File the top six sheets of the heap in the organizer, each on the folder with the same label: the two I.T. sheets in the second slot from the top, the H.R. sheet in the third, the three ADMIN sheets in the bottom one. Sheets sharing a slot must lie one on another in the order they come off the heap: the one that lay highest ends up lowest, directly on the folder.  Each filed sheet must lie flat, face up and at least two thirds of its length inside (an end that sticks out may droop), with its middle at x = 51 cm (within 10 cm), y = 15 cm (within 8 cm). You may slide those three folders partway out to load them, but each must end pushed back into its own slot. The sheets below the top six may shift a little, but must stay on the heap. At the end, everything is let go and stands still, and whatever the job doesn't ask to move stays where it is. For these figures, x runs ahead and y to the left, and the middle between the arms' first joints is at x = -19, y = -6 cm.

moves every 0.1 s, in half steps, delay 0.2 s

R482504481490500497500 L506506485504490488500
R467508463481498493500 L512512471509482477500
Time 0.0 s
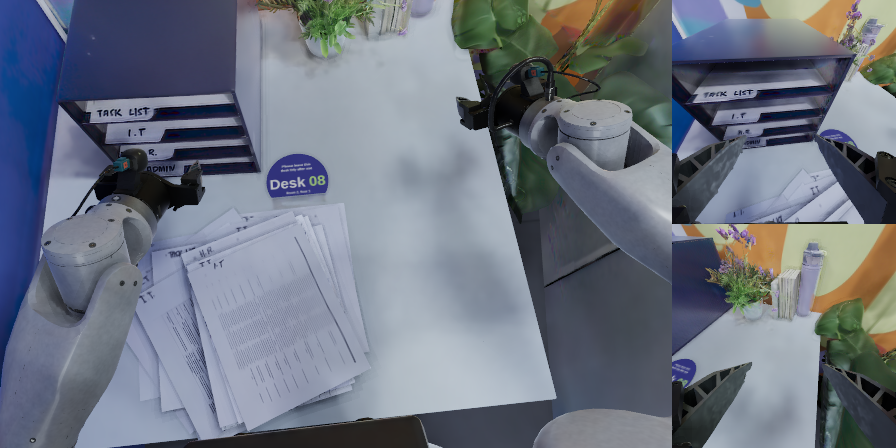C568 R558667375473559576594500534082e607614255 L434666341504559581600501494083e407649217

R452504455479496493492 L518520460508480471491e528504433
R454504457481498493492 L514522458508478471491e528498433
R450504456481496493490 L514520458508480471491
R450502456481496493494 L516522458508480471495
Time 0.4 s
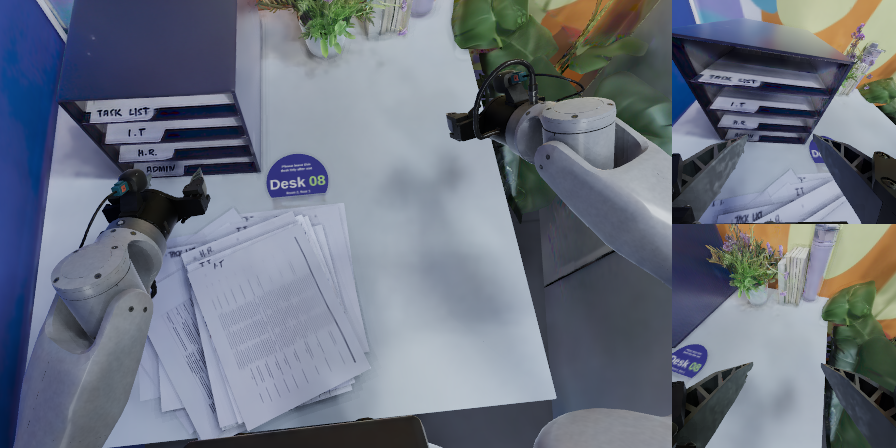C568 R551670366477572566594499534075e606615256 L437668335503551586598482508075e413651206

R449500458483496493493 L516520458508482471493
R450502456484496496495 L519522454509484469495
R448504456484498496492e491500521 L517520454509482469493
R448504454484498496494e490494525 L515522454509482469495
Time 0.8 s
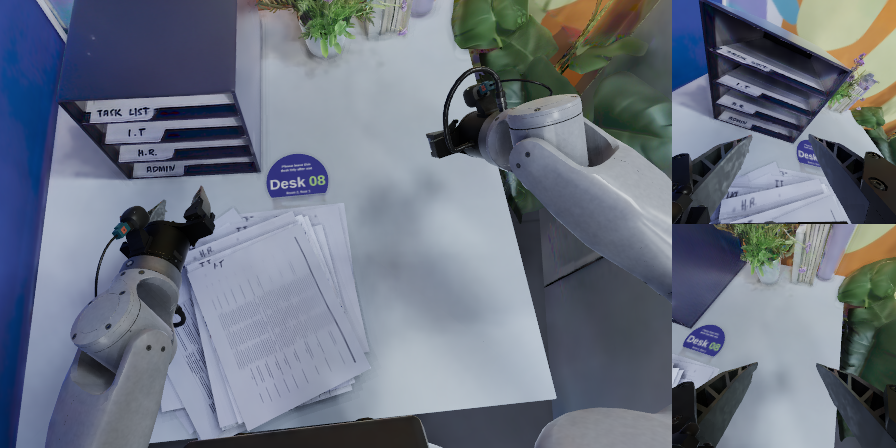C568 R542672356480582554593500536066e604617259 L440671327502544590590460518066e421649193

R450504454487494494493 L519520452509486467494
R450506454489496494495 L519522450507486467500
R447510450488496496492 L520524448505486466494
R445512448490494497494e489496523 L522524449505486466495
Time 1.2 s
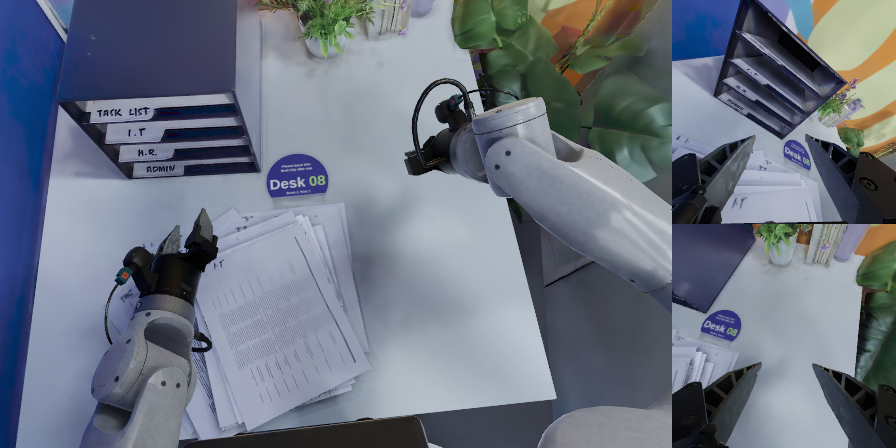C568 R533674346483588545593500536057e602617263 L443674318500536593575438524058e429644181

R447510450492496497492e490492525 L520524446505486466493
R452506453494496497495 L520522444505488466495
R450506452494496497493 L520522442503488466495
R449510450492496497495 L523522441501488466500
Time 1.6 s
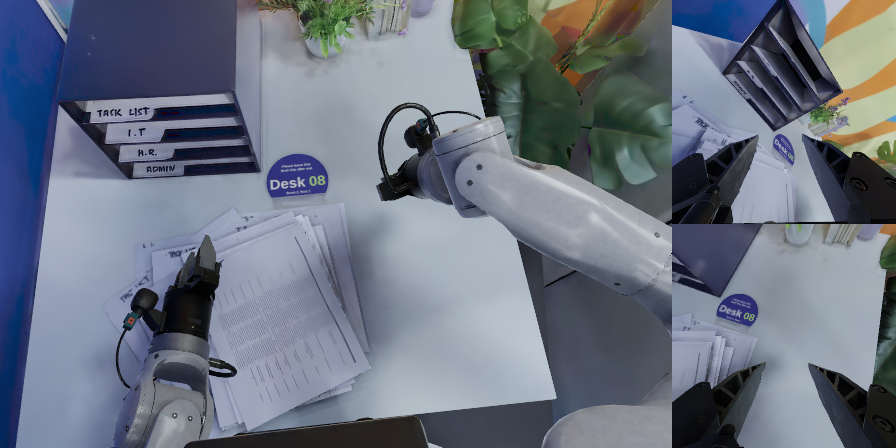C568 R523676336484591539593500538048e599619267 L447676308500531595555421526050e437637171

R448508452494496499493 L523520439499490465495
R450508454496496499495e482498526 L523520439497490463500
R452508453496496499493e482492528 L523518437497496463495
R458506458496496497495 L526516435497500465500
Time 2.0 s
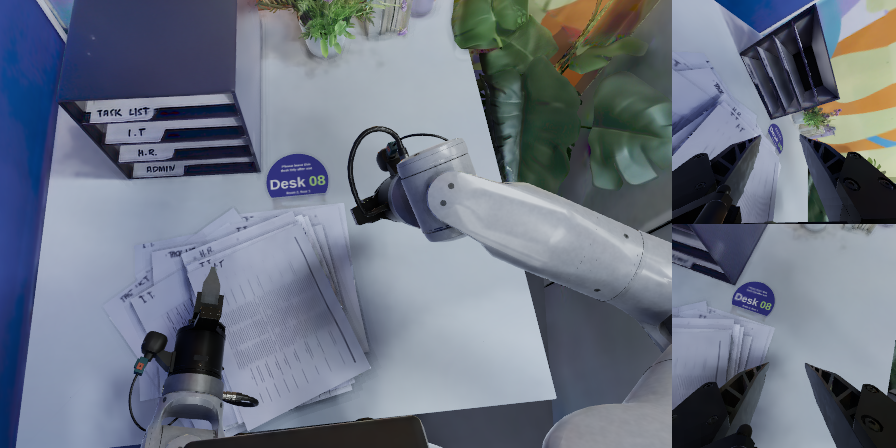C568 R515678327485593535592500539041e595621270 L451679298500529596534410527045e441629164

R457508460496498499494 L524516433495506467500
R458510458 L522514432495512467500
R458512458498496500494e477502523 L520512432492514469495
R460516458498496500495e476496525 L522512432490516470495
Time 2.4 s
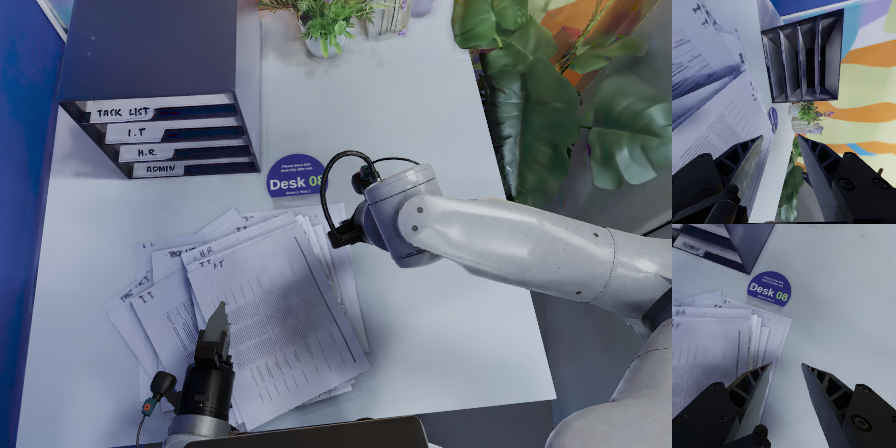C568 R507680319486594532592500540033e591622275 L457681285510529595508404528042e441620159

R466512467500496500494 L522512430490516472500
R468514469 L522514428490514472500
R479510479 L515510454494508483500
R481514479e487490518 L513512453494506487500
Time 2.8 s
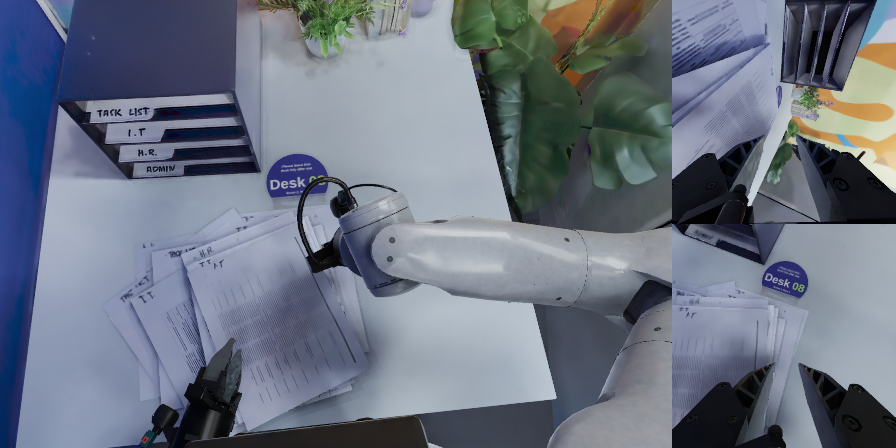C568 R500683312486594531591500541026e587623279 L462682272527530592489406534037e435611156

R483516479e487486520 L520510442493506481500
R488508488 L512512457492504487500
R489508490 L511512463493500491500
R489512490 L516512462497496490500
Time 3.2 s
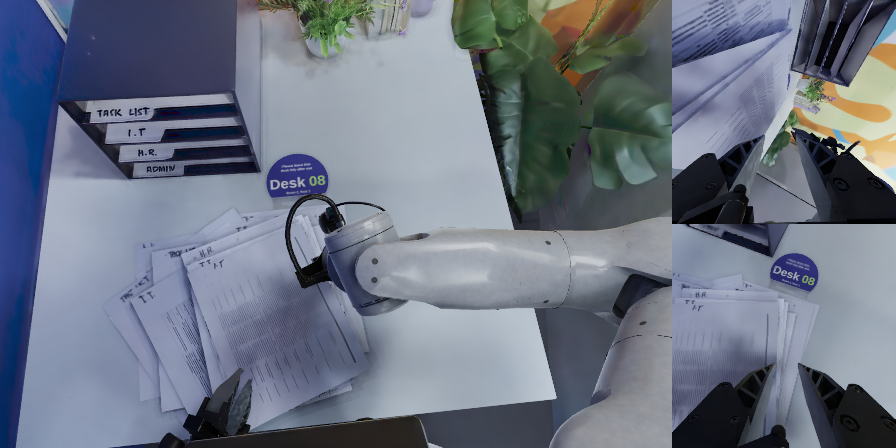C568 R496685307485594531591500542025e584623281 L465685261535530589478410539037e432605155

R490512488e490488517 L516514462495496489500
R492512489500498500495e491482519 L512512469497498492500e488496502
R493506495502498498495 L510510475499498494500e483500504
R495506495 L511512477
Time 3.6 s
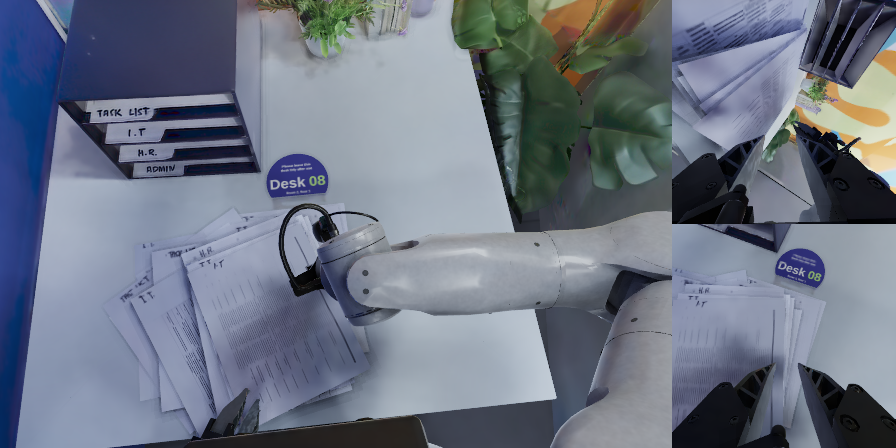C568 R493687305485594531591501542023e582623283 L467686255535529589471413539037e432604155

R495506495 L508508483501500496500
R498508498e496484512 L506506485
R500510500e496480514 L506506487501500496500
R501508504 L506506487
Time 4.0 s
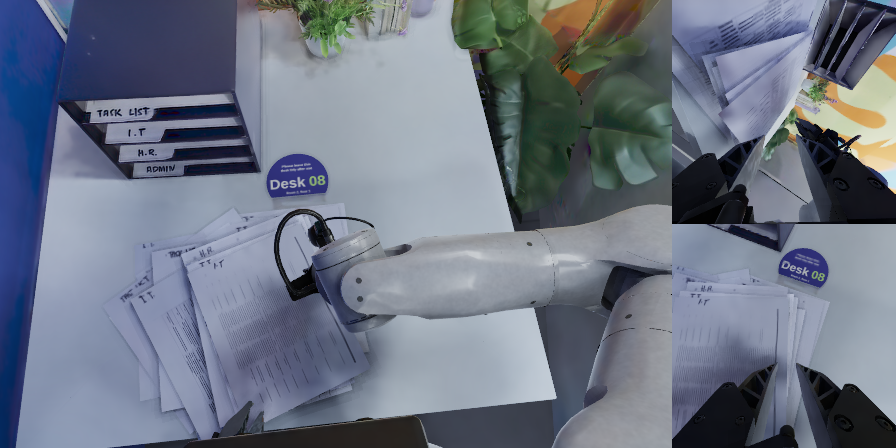C568 R492688304485594531591500542021e581622284 L469688251535528589469413540037e430604155

R502508502 L506506487499500496500e481504505
R500506500 L505504491e477504507
R500504500e499488508 L505502495
Re499488508
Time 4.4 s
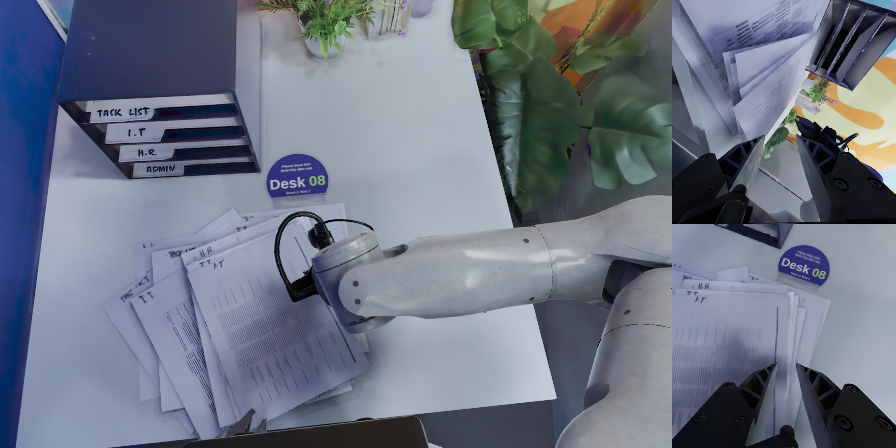C568 R493690304485594531591500543021e580620286 L469689249535528589467414540037e429604156

hold
hold
hold
hold
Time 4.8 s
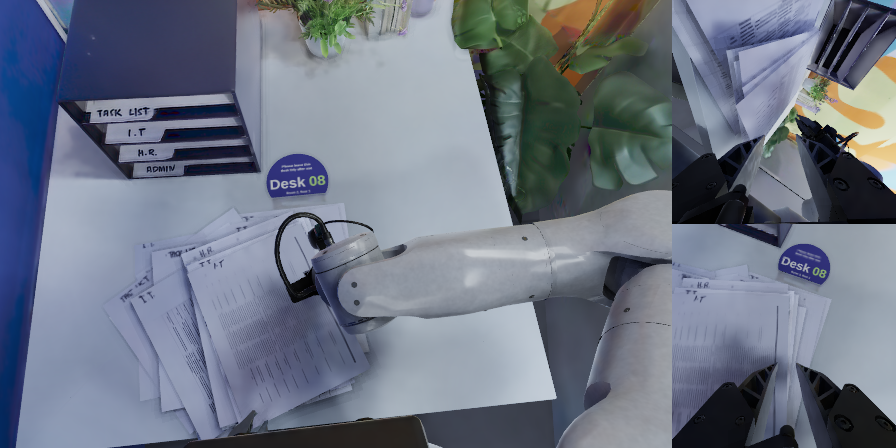C568 R493690304486594531591500542021e580618287 L470689249536528589467415540037e428604156

hold
hold
hold
hold
hold
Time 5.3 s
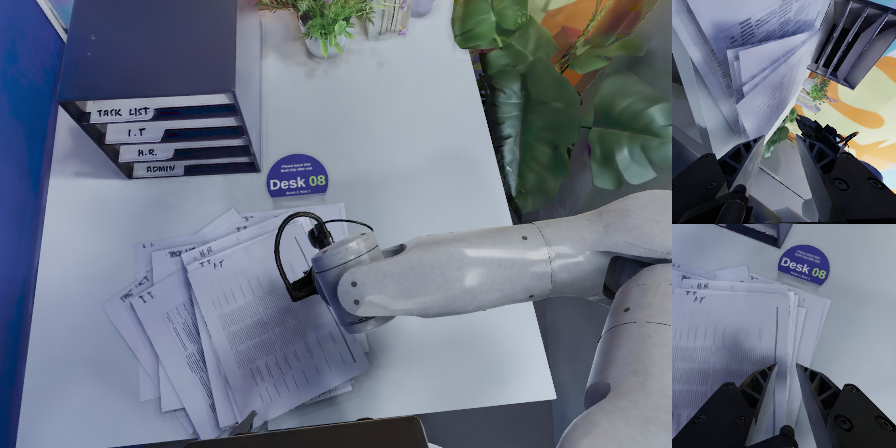C568 R493690304486594531591500542021e580619287 L470689248536528589467414540037e428604156

R501512494
R499524490
R500530486
R500530488
R501528492498500500500e495498503
R501528494e495496505
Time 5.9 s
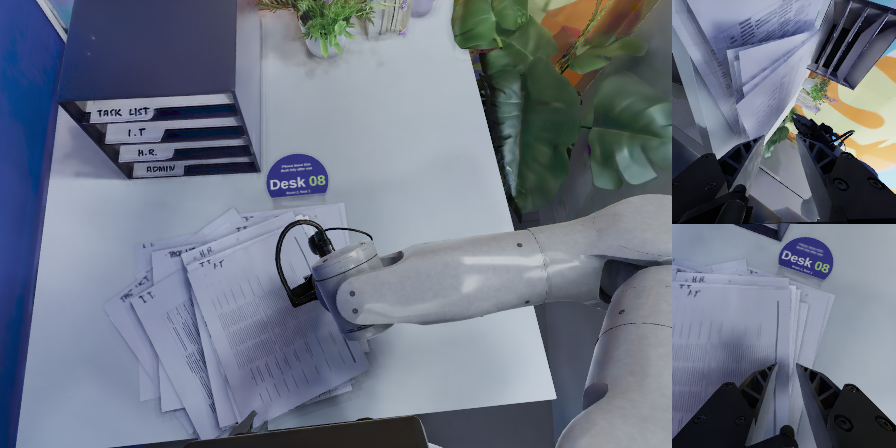C568 R492695303485594532591500542021e579620286 L470689248536528589467414540037e428604156

R502520500
R500516500
R500510500
R500504498
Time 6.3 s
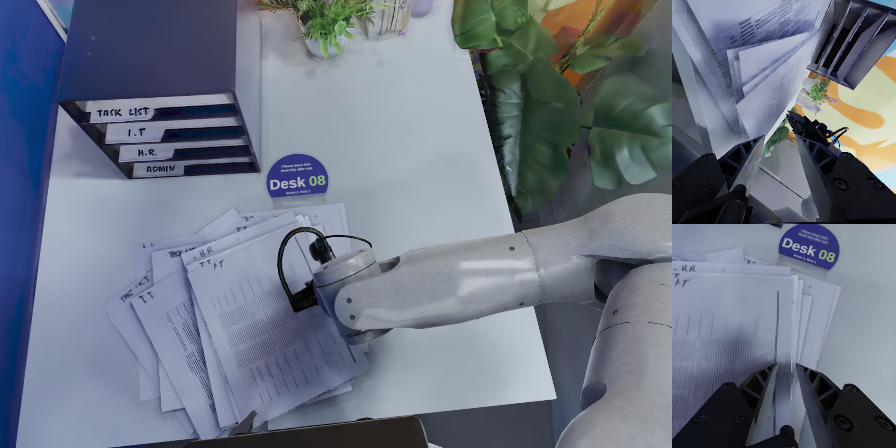C568 R492699302486594531591500542021e578620287 L470689248536528589467414540037e428604156

R500502498498500500479
R500502498498500500479
R500500500500500500492
R500500500500498500492
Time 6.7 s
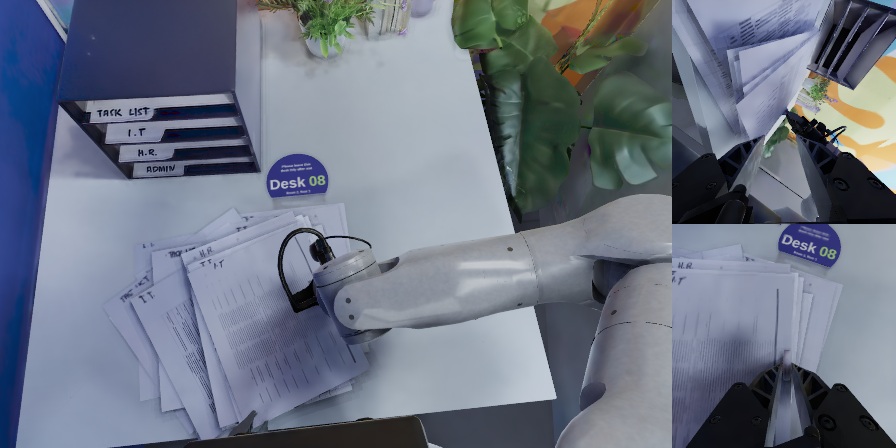C568 R493700302486594531591500542009e578621287 L470689248536528589467414540037e428604156

R500500500500498500492
hold
hold
R500492500
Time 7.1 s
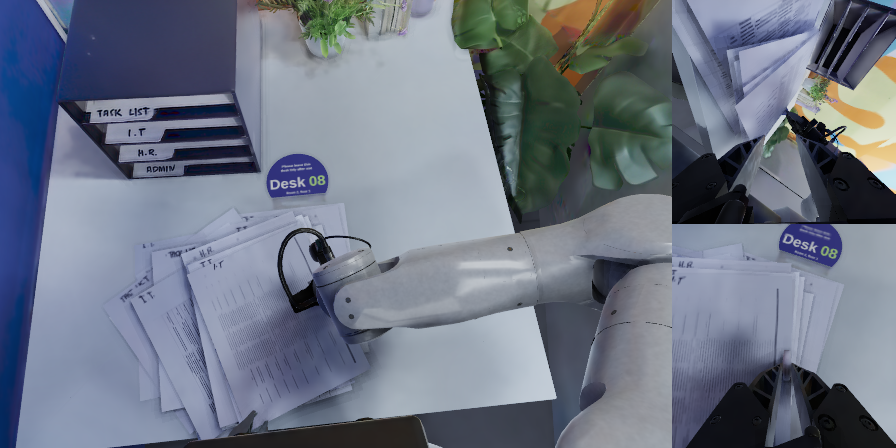C568 R492700302485594530590500543009e578620287 L470689248536528589467414540037e428604156

R500484500
R500470500500502502492
R500458502500504502492
R502448498502512502492e503474510
R503442496501520504492e500472512
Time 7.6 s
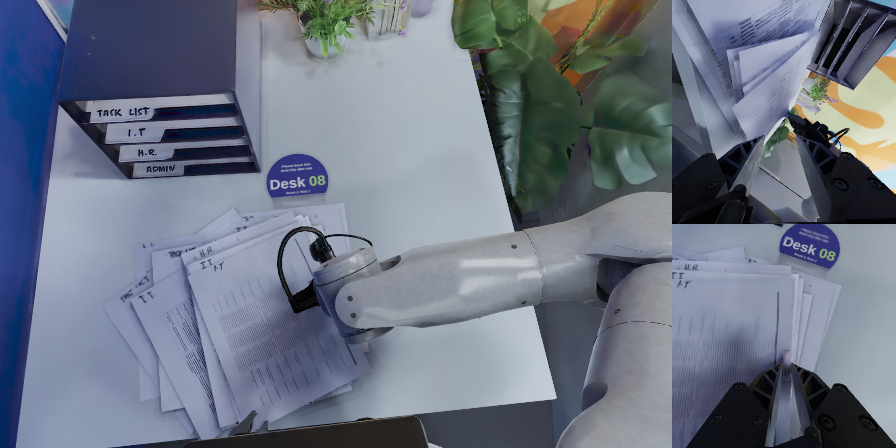C568 R493697301486594530591500542009e579619287 L470689248536528589467414540037e428604156

R508444489499528506492
R510448485499536508492
R508460483501530506492
R505474482499522504492e492472517
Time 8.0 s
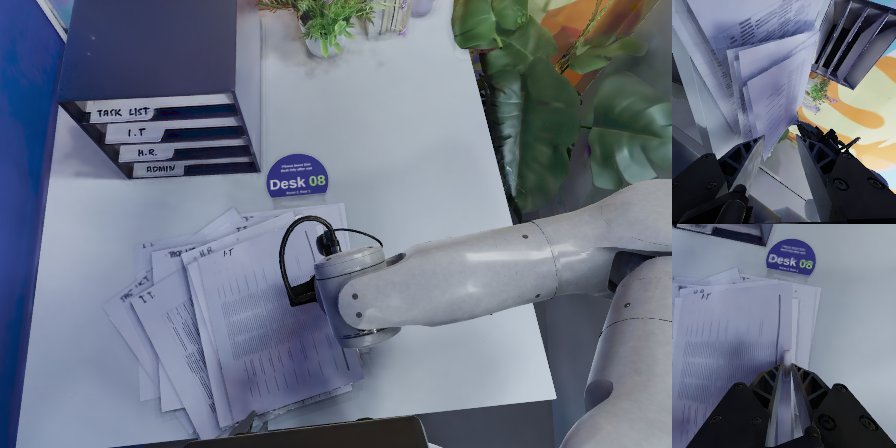C568 R495685299490594532598504521009e579615289 L470689248536528589467414540037e428604156

R504480484499520504492e489462521
R505476491503518505492
R505476482501522504492
R503478476499524504492e481476518
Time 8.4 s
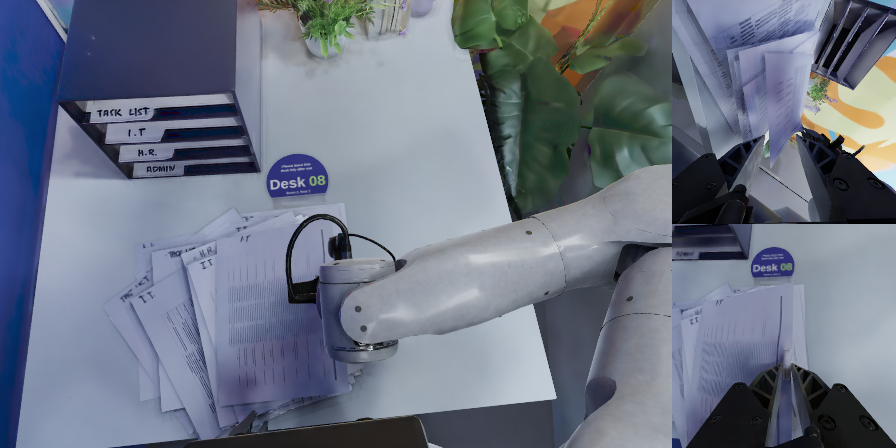C568 R496681296492594533600506506009e578612291 L470689248536528589467414540037e428604156

R496484485499512504492e486476516
R498492500
hold
hold
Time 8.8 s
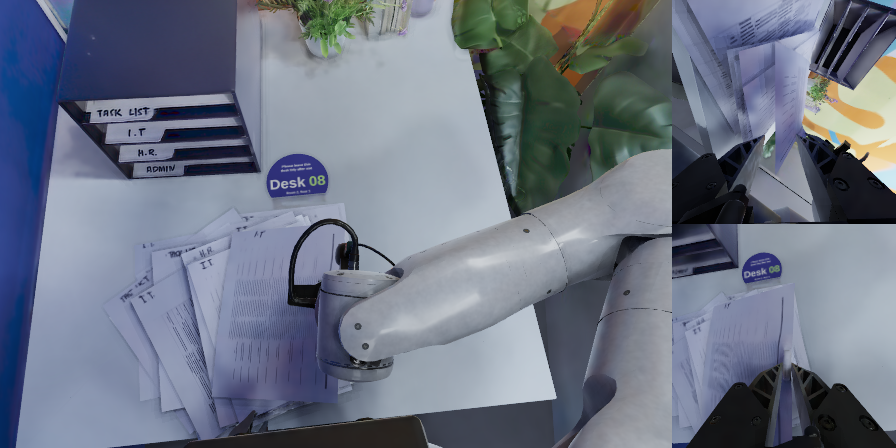C568 R497677293494594534599509494009e576609293 L470689248536528589467414540037e428605156

hold
L506506511504500501500
L511512522506500503500
Re492470513 L514514528506500503500
Re488460516 L514516528506500503500
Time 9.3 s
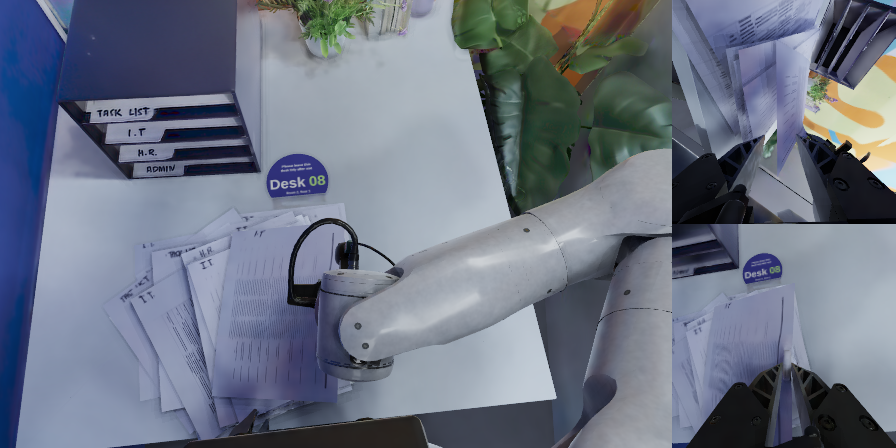C568 R497677293494594534599509494009e576608293 L471690250536526590468413538037e428607157

R501496506 L512512526e496532512
L512510526e492526511
Re486462514 L512506518
Re483450518 L506504515
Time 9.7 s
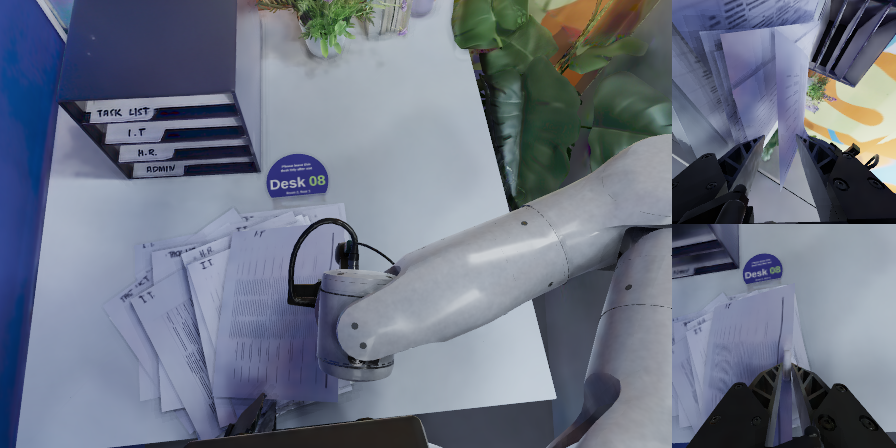C568 R497677293494594534599508494009e575603295 L473693256535524590469412536037e429613158

R501498504 L503502507500500500463
L502500502500500500463
L500500500500500500479
L500500500500500500492
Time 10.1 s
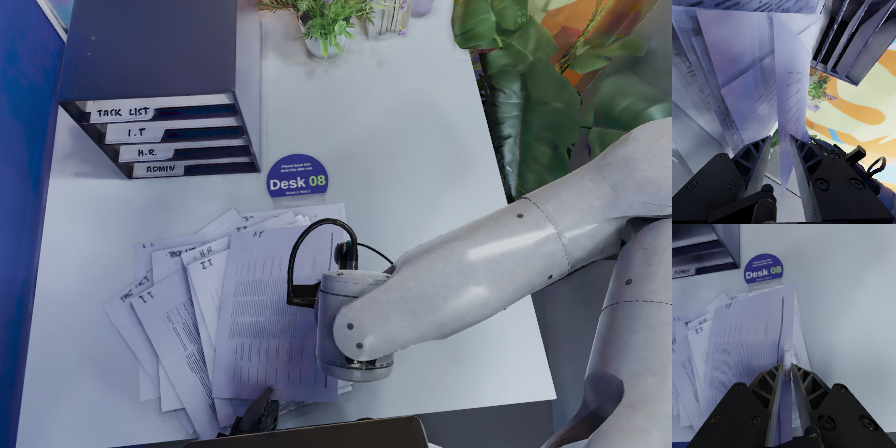C568 R497677293494594534599509494009e573600296 L474693258536524590469412536016e429615159

L500500500500500500492
L500500500500500500492
R493492509504498501492 L491484507500500514492
R485486518508494499492 L480468513500498528492
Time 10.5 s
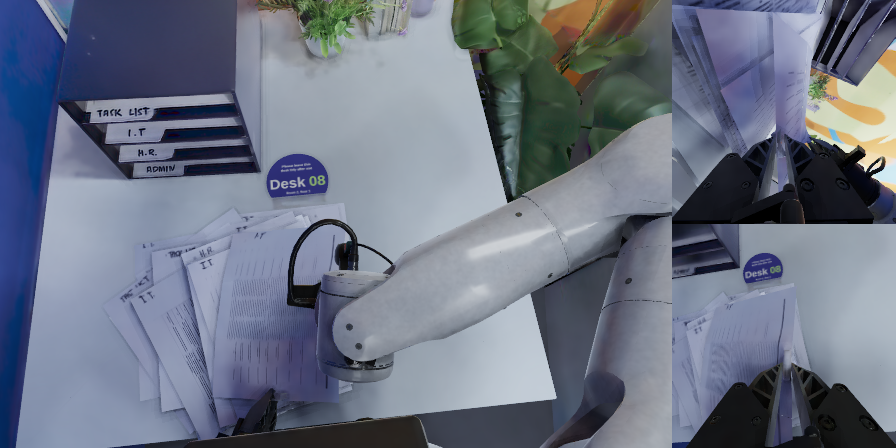C568 R497677293494594534599509494009e572598297 L474693258536524590469412536009e429614159

R469478530508492499492e465458517 L466454525502496531492
R456474538508492499492e455448520 L457450532500494526492e479460495
R465476533510494501492 L468460526501494518492e476474501
R463478533506494501492 L468466524500496512492
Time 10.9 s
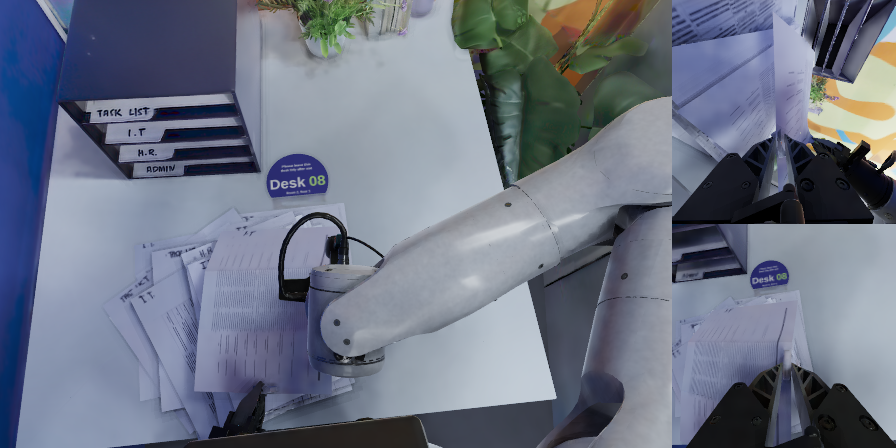C568 R493674297493593537600508498009e569594299 L469687261528531591485408536009e428609157

R452476540504494501492e458462512 L455468532500496512492
R450476539e454454512 L455468534503496510492
R452476542506496499492 L457472534501496508492
R447478545504494499492 L452472536499496508492
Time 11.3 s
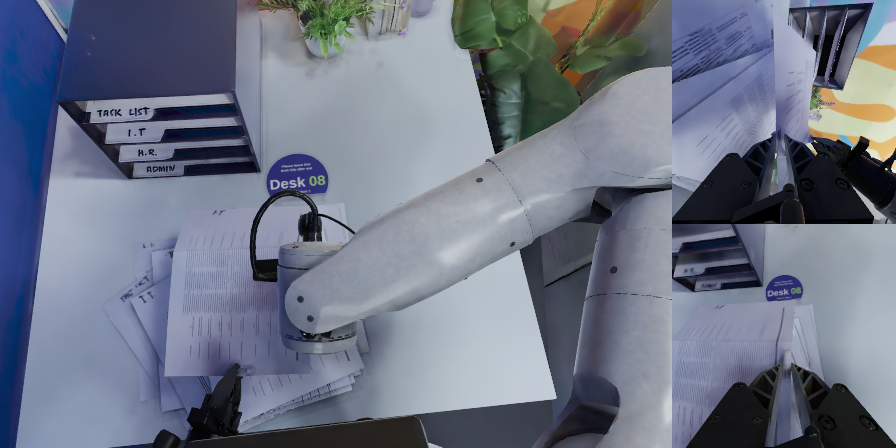C568 R484669304491591540600509502009e561588301 L460680268522533592493406535009e424604157

R450478541 L455472534501496508492e477492507
R449482543502498500492 L454476536501496508492e479500507
R447482547502496500492e461484504 L452480542499496506492
R451482545e463484503 L454480540501496506492
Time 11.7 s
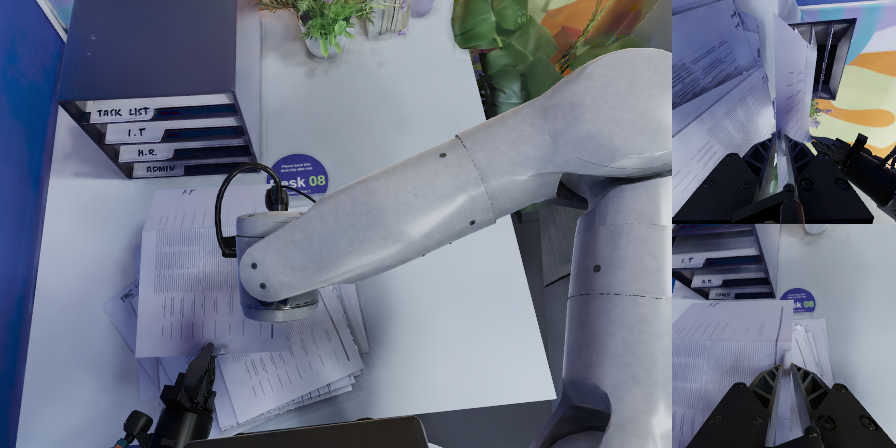C568 R474666312491591541600508506009e553584303 L452675275517535592497407536009e421603158

R452484550504498501492 L457482544501496504492
R450488555 L455488548
R456490552502498502492 L459488547502498502492
R458492555 L463492549e507544509
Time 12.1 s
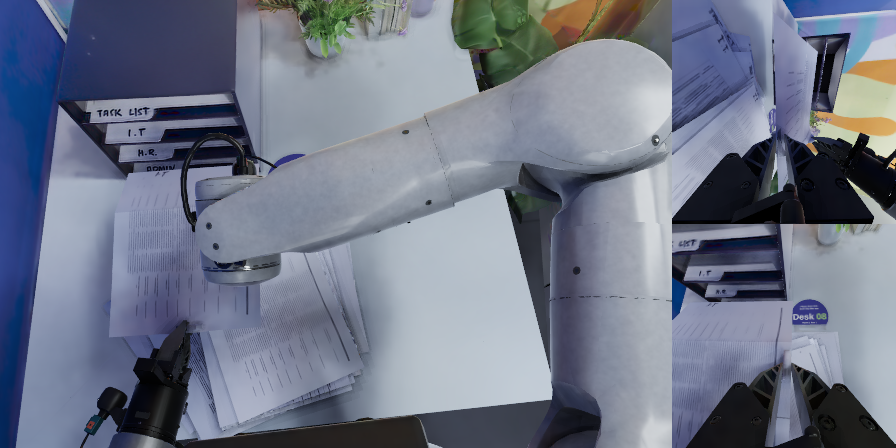C568 R464664321489590542599508509009e546583303 L442672283514535592497407536009e419607160

R459494561500500500492 L464494555502498502492e508554513
R465494547 L467494544
R480498552e490522501 L481498548
R489504563e496528501 L489506561
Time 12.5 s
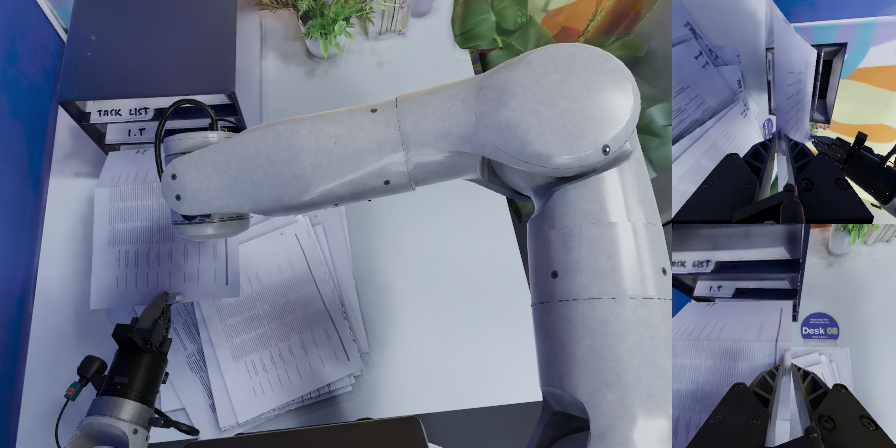C568 R457663330489590541599508510009e541584303 L436671292513535593497407536009e418615163

R496512568 L494506568
R497516566 L495512564
R501504549500502502514 L495506560494500499492
R507492533500502500512 L497498560488500500492
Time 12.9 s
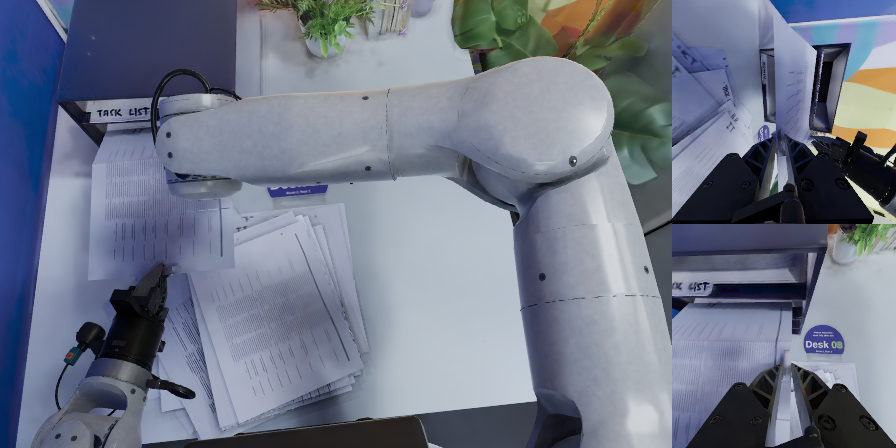C568 R455665343488590541599508510009e539588303 L434673305512535593498407536009e415627171

R531478512500500500508 L497488562492500501492e488552555
R555470498e563494501 L499486563494502499492e489550559
R545476496e553500499 L498492542
R542490486 L498494540496500501492
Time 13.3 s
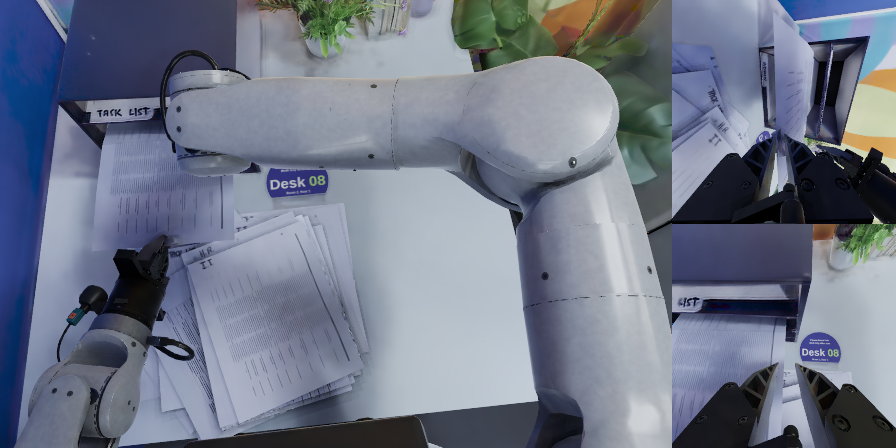C568 R459663347489590541599508510019e541588303 L433674315512543590497410543009e412635180

R555500471 L500502544492500501492
R559502472500498500500 L499492550496502499492
R553518467498494498500 L497496546
R546534460498492498500 L495500546496500499492
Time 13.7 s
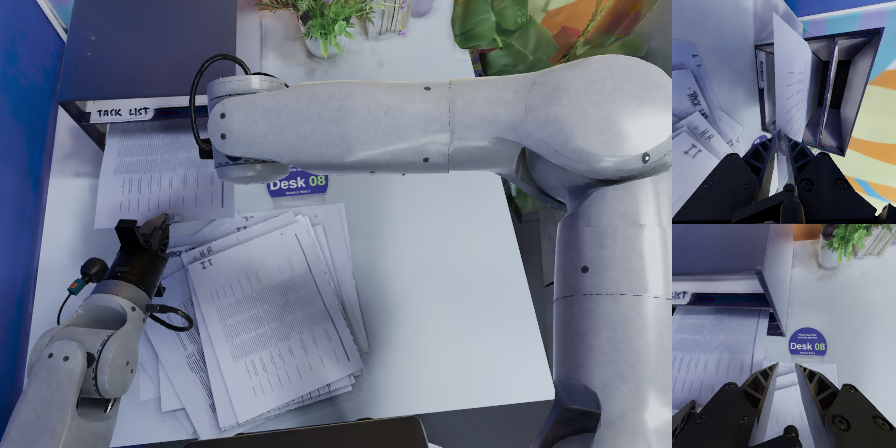C568 R470662341488591541599508511019e553588303 L433674325513547587497412548009e410642191

R543542456496492497500 L497504546
R528528472 L500498530
R524528471498496498500 L500500528498500502492
R526538461498492498500 L499506536494500501492
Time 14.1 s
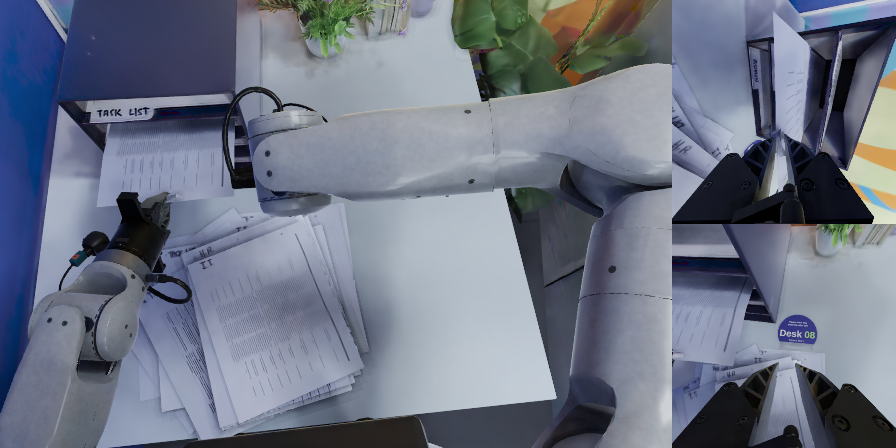C568 R477667335488591539598506516019e561589301 L432674332513549586497413550009e409646200

R530550448497488495500 L497502546
R521534467498494498500 L498500530
R520532462496494497500 L498500528496500499492
R523536455496490497500 L499504534494500499492
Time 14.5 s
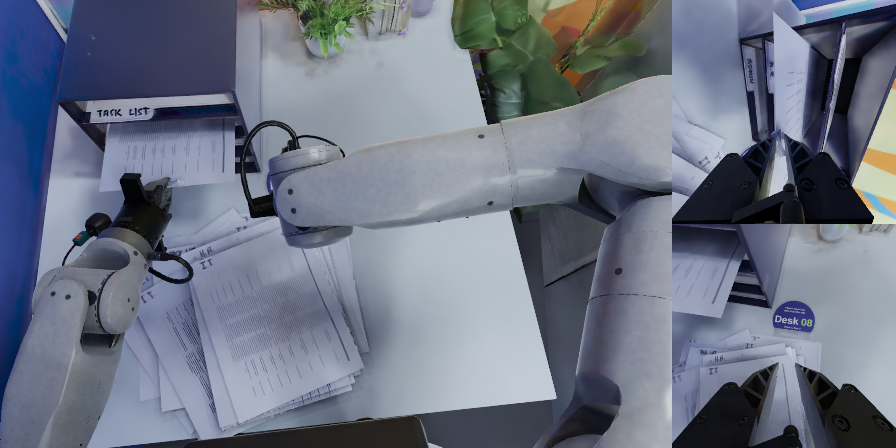C568 R482675326487592537597504522019e565591300 L432675340512551585497414552009e408649208

R526544445497490495500 L498498542496500499492
R526544445497492495500 L500500542494500499492
R522542443496490497500 L500498544
R516530458496492497500 L499498532498500500492e511510534
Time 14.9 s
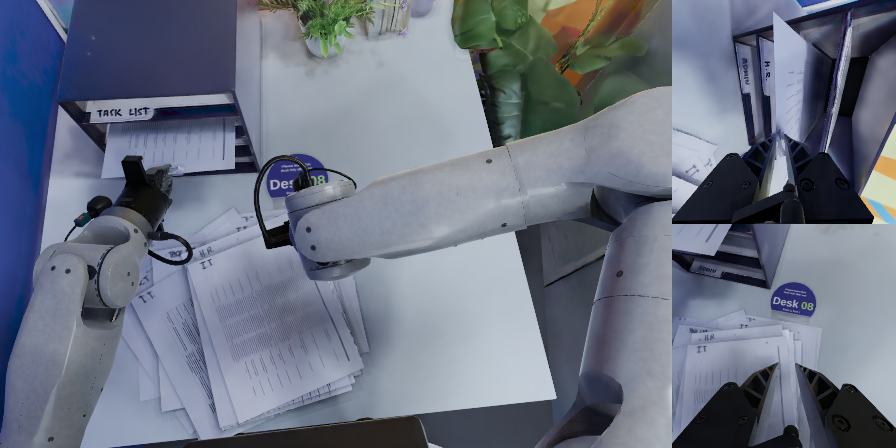C568 R487683317487593535596502529019e568594299 L431676347512555582497417556009e408650216

R513526464496494497500 L501500524496502499492
R510524469498494498500e509522495 L501500524
R511524467498494498500e507524495 L499498524498500500492
R505514479 L502502512
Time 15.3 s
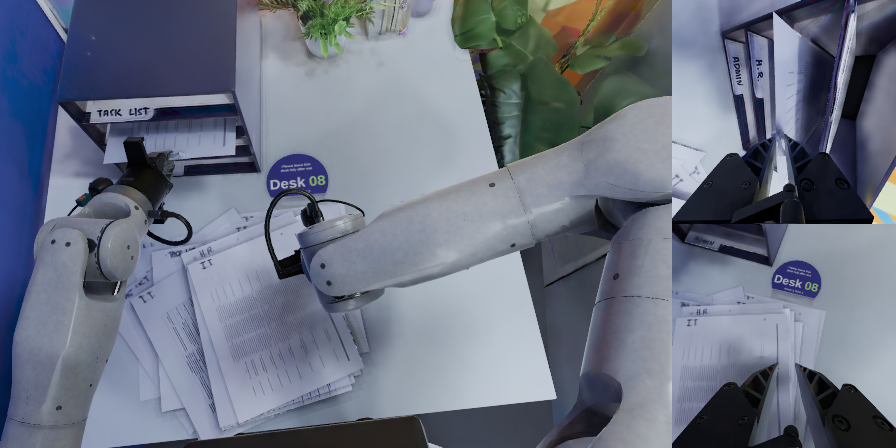C568 R490689309487593534594501534019e569596298 L431676353513557581497418557009e409652223

R505510482 L500498512
R504512484498498500500 L500502512496500499492
R505512482 L500500512
R504510486498498500500 L502498512
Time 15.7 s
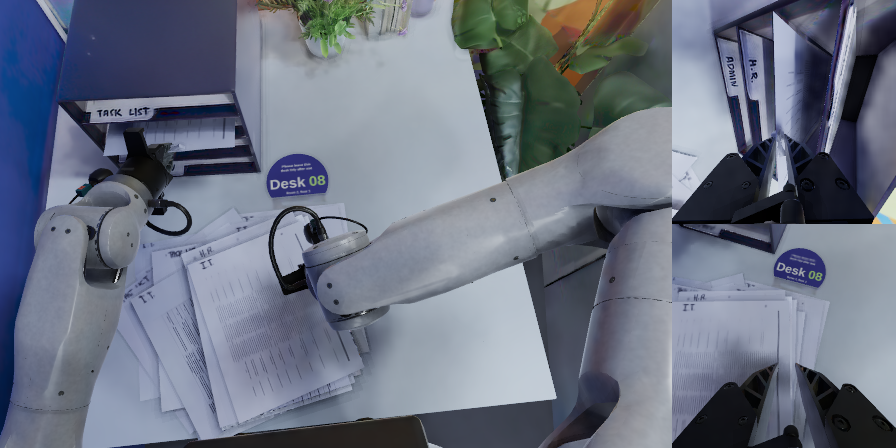C568 R491691305487594532593501536019e570599298 L431676356513558580497419559009e410652227

R504510486498498500500 L503500510
R503506492 L501502504
R501508496 L502502500498500500518
R500512500 L502502500498500500518
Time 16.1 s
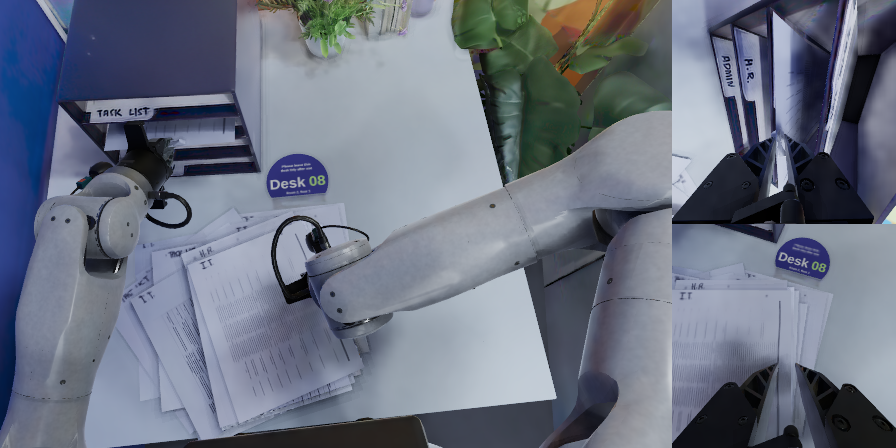C568 R491693303487594531593500537019e570600298 L431676358513558580497420559009e410652229

R500512500 L502500500500500500513
R500506502
hold
hold
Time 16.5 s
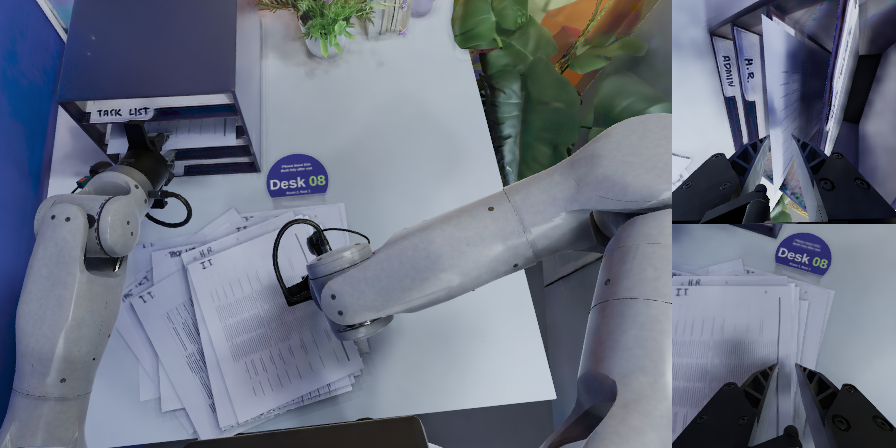C568 R491694303487594531593501537019e570601298 L431676358513559580497420560026e410652229

hold
hold
hold
hold
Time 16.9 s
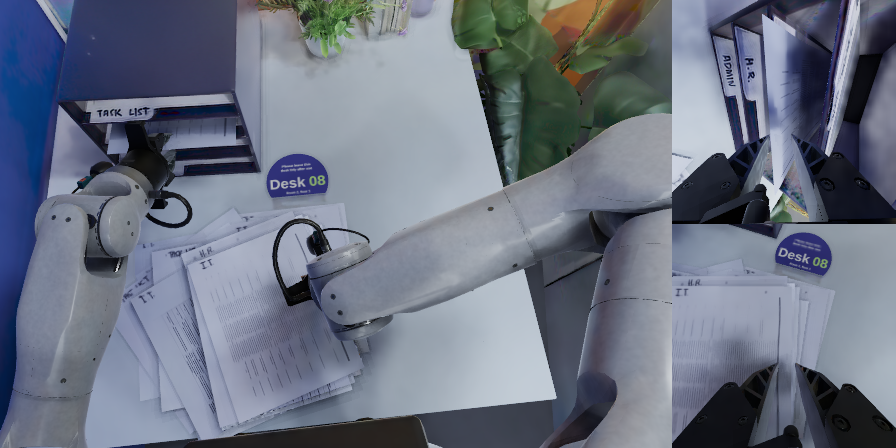C568 R491695303487594531593501537019e570601298 L431676358513559580497420560026e410652229

hold
hold
hold
hold
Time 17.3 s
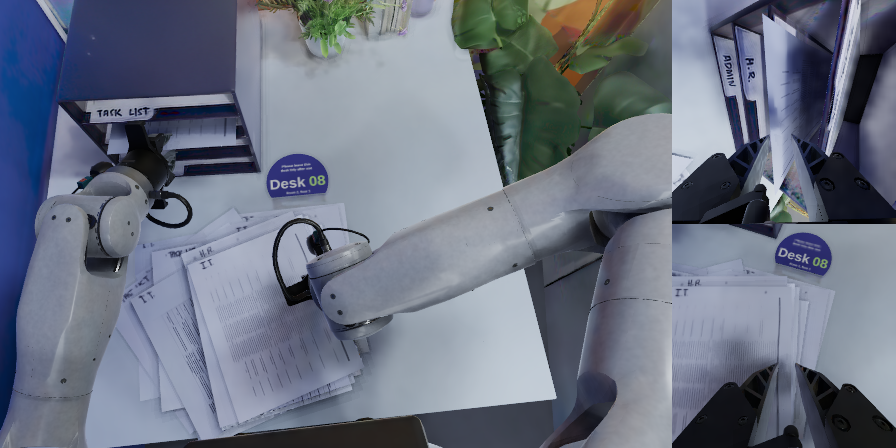C568 R491695303487594531593501537019e570601298 L431676357513559580497420560026e410652229

R500512500502498498500 L501490478500500500508
R502522502 L505480454500500500508
R502522498 L503486436
R502518500 L504496428502500500500
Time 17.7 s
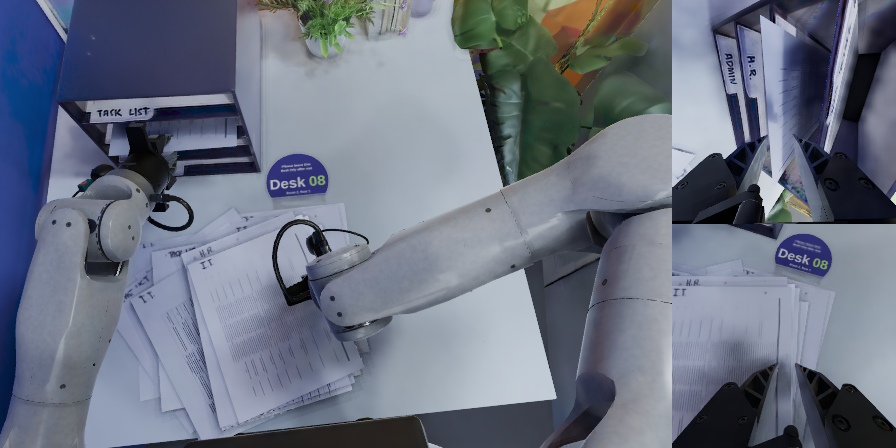C568 R491697303487594532592500538019e569602298 L432674353513559580496420560033e410651225

R500514500 L503504438
R500512500 L507506438505498497500
R500512500 L511504435509496495500
R500510498 L511510441505496497500
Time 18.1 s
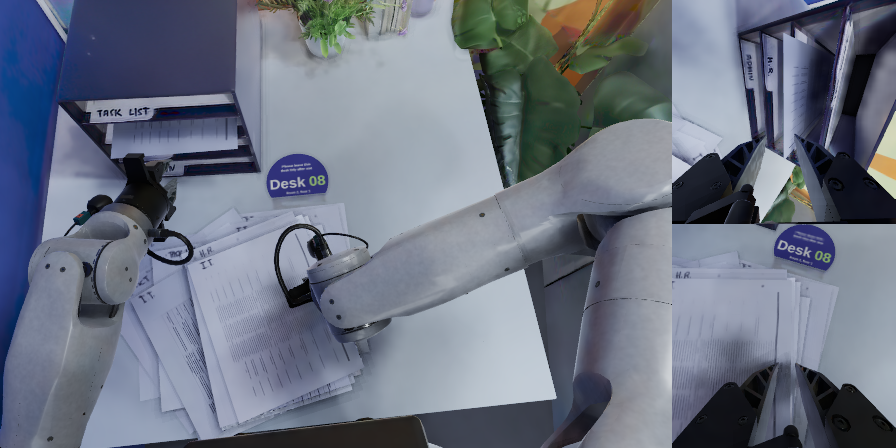C568 R491700303487594532592500538019e568603298 L434673341513556582496418557033e409650211

R500504498 L512510441507496497500
L515506436511494495500e537484414
L516512446507496495500e534486430
L518512446507496493500
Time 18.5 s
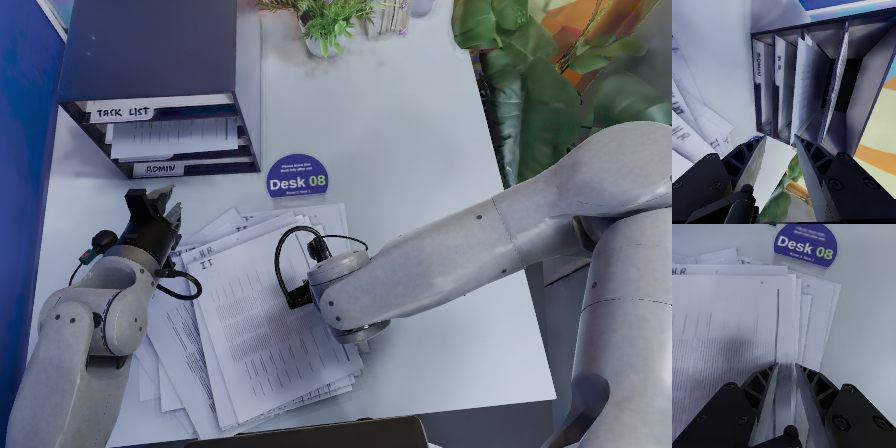C568 R491701303487594532593500538019e568604298 L437674328512550586492414551033e413647196

L519510438511494494500
L515514450507496495500
R500500500500500500481 L519516450505498495500
R500500500500500500481 L525510441511496494500
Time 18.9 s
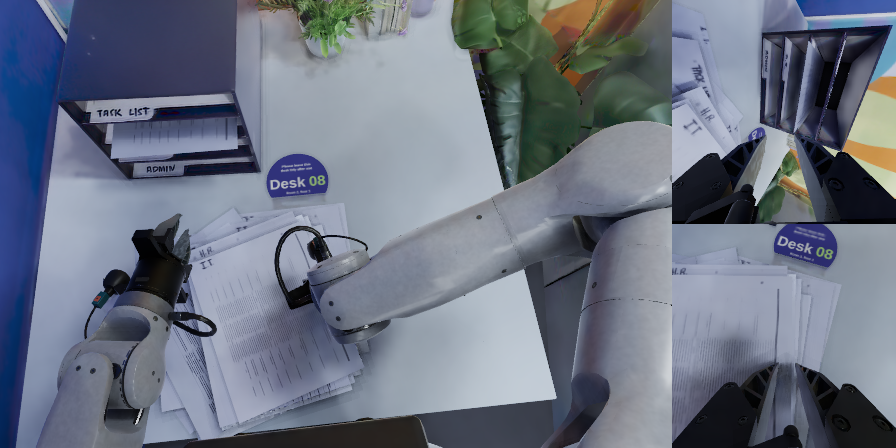C568 R491701303487594532593500538019e568604298 L440676318511543590486411544033e419642182

R500500500500500500492 L521514452505498493500
R500500500500500500492 L521516452503498492500
R500500500500500500492 L522508445509496493500
L530520430505496493500
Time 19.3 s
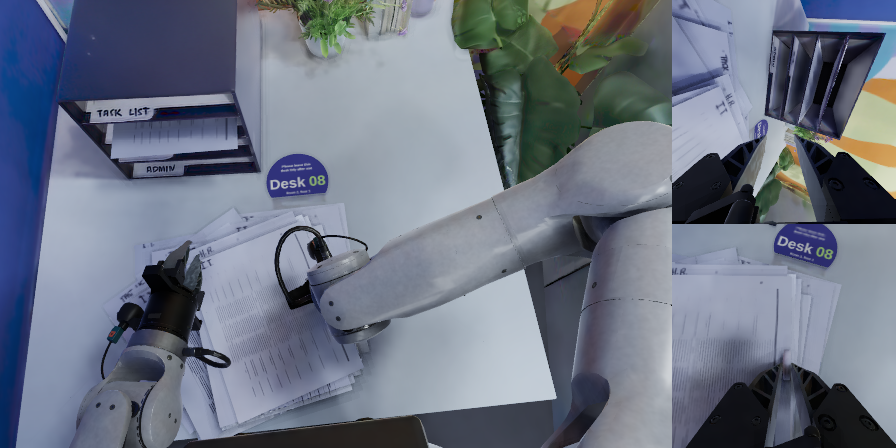C568 R491701303487594532593500538009e568604298 L444676309510535593482409537033e424635173

L528522431503496492500
L528522433501498492500
L526520435499498492500
L527518437499498492500e526458471
